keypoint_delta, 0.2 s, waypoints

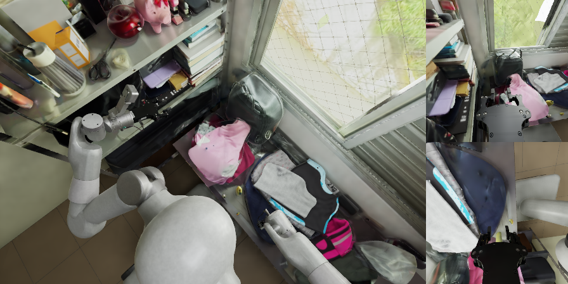R 238 1029 -48, 0 100 0, -84 0 -55, 36. L -188 724 382, 78 36 51, 56 -4 -83, 33. Camera 1201, 0 95 31, 100 0 0

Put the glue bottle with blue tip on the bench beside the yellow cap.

R500500500504500503496500498 L460467483492497527475496526
